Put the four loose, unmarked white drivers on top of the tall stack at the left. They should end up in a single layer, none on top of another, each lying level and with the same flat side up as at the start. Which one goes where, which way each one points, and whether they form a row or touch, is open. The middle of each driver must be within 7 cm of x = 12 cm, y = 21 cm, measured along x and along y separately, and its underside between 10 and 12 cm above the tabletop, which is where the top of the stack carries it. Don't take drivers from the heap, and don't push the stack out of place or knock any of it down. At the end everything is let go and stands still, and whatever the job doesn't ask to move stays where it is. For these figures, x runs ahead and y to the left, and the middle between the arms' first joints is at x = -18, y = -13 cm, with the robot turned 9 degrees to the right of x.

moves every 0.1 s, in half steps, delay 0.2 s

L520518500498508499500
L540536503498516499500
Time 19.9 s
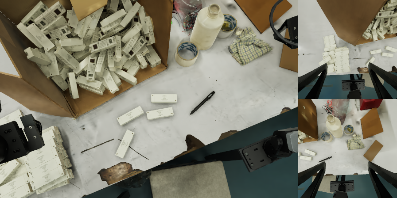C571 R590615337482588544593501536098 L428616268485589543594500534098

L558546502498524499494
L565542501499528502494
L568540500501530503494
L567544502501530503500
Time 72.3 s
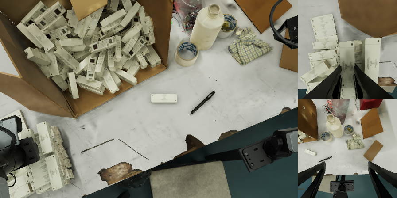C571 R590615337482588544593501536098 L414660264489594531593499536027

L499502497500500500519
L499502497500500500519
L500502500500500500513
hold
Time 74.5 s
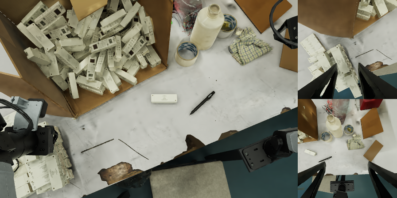C571 R590615337482588544593501536098 L432647272502595531600499495050

L589506540504548495500
L589510540502548495500
L589514540502548495506
L588512539504548495506
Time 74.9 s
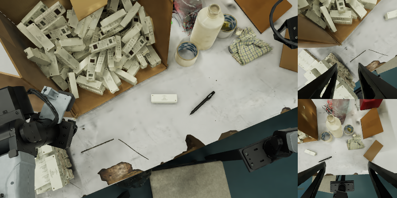C571 R590615337482588544593501536098 L446650279510595530595500469050

L588508539504548495500
L589508540502548495500
L590506544504548495500
L588498548508548497500
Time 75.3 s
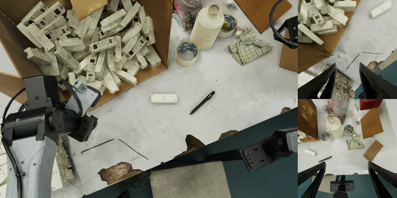C571 R590615337482588544593501536098 L456653284516595526587499450056

L588492548509548495500
L590492549507548494505
L590494549507550494506
L592496548507550494500
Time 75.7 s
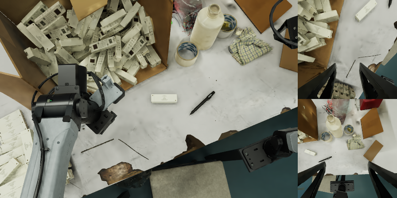C571 R590615337482588544593501536098 L470657290522596519571498430058

L591496545508550493500
L591496545508550493500
L592496543506550492500
L593498542505550494500
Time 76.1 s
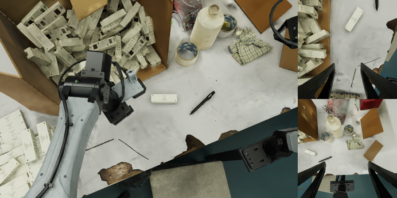C571 R590615337482588544593501536098 L480659297526595515555498417061

L595498538503550493505
L595500538503552493505
L595500538504552491500
L593502537504552491500
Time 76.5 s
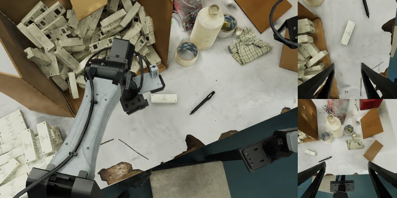C571 R590615337482588544593501536098 L494662305529595507532497405066

L569496522504538491500
L560506518504532491500
L551510514503528493500
L553518513503528493500
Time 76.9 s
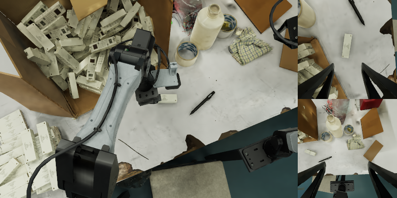C571 R590615337482588544593501536098 L503664310531595502515497401066

L544512504501522492500
L534510502501516492500
L527506503501512492500
L527508503501510492500
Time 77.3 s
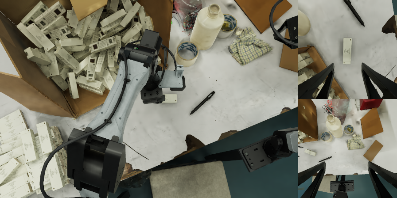C571 R590615337482588544593501536098 L506669311531595498505497400066

L526512501501508492500
L525514498501508492500
L524518491499506493500
L523518488496508494500
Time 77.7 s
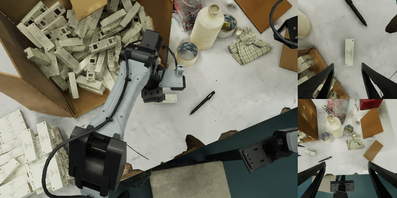C571 R590615337482588544593501536098 L507671313531595500504499400066

L524514486496506494500
L525508489496506494500
L523506488496506494500
L523504488496506494500
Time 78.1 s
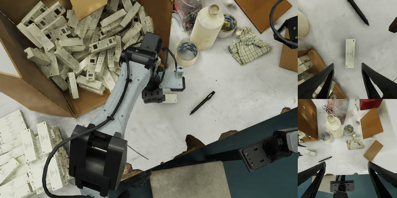C571 R590615337482588544593501536098 L507673313531595501504500400066

L520504489496506494500
L522504490496506494500
L517504490496506494500
L511502494497504497500
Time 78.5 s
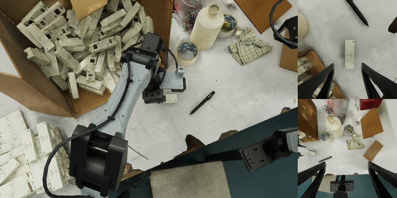C571 R590615337482588544593501536098 L508673312532595500503499400066

L505500498
hold
hold
hold
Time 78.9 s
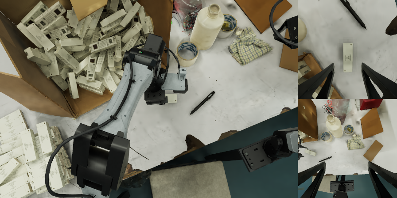C571 R590615337482588544593501536098 L510674312534594498501498400066

L499496502
L501496503
L499496502
L501496503
L499496502
L499496502
L499516502
L497532501
L496544494
L493542486495502502500
L494538489
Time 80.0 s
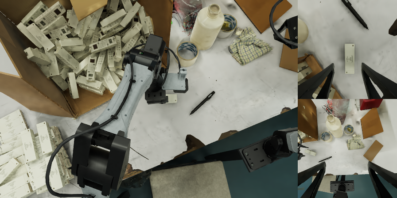C571 R590615337482588544593501536098 L510676313535594500501500400066

L495538491
L494538489
L494538489
L494534489
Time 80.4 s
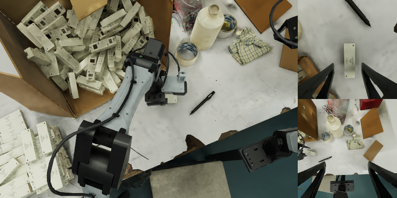C571 R590615337482588544593501536098 L510680312535594500500500400066

L495534491
L494534489
L494528489
L494522489
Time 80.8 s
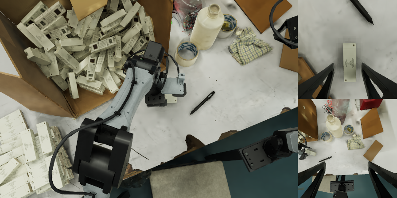C571 R590615337482588544593501536098 L510683312535594500500500400066

L493518490
L495518491
L495518491
L493518490
L495514491
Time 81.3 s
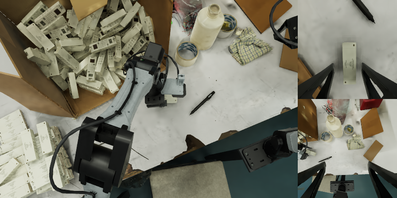C571 R590615337482588544593501536098 L510684312534594499500499400066

L495508496
L498502499
hold
L498500499500500500460
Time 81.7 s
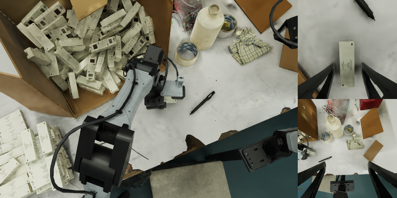C571 R590615337482588544593501536098 L510686311534594498500498400066

L498500499500500500460
L500500500500500500473
L500498500500500500490
L499498502500500500491
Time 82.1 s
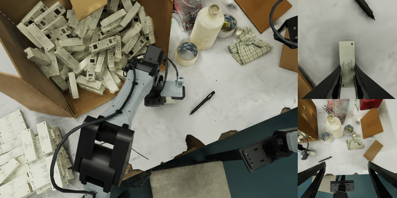C571 R590615337482588544593501536098 L510686311534594498500497400027

L499498502500500500491
L500484500
L502468501
L502438505
L503410512505500498490
L506420520511500496490
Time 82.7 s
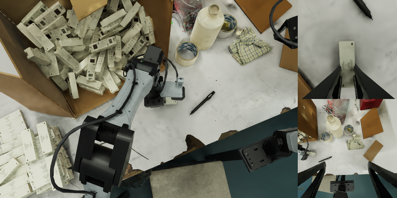C571 R590615337482588544593501536098 L509685309533594495500495400027

L506442520512500497490
L505456513511500496490
L503458512511500496490
L503458512511500496490
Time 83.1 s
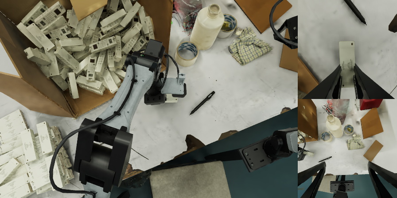C571 R590615337482588544593501536098 L510680310533594494500493400027

L505458513511500496490
L506460511511500496490
L504464511510500498490
L502476505
L499492502
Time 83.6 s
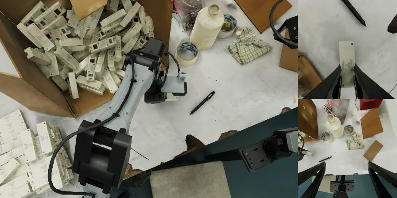C571 R590615337482588544593501536098 L510676311534594497499497400027

L498504499
L499506497
L499506497
L499506497
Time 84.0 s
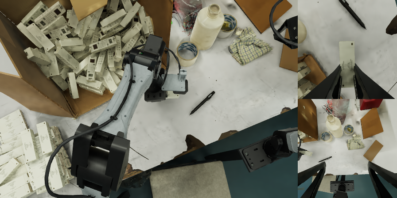C571 R590615337482588544593501536098 L510674312534594499499499400027

L498506499
L498506499
L498506499
L498506499
L498506499
L499504497
L480498482497486501490
L460490467497474501490
L445476451498464499490
L433462455502456501490
L427462457502452501490
L428470455499450502490
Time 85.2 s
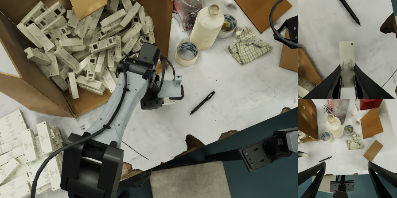C571 R590615337482588544593501536098 L504672304534594502512497401027

L429478453499450502490
L430480451499448502490
L430478451499448502490
L427478452497450501490
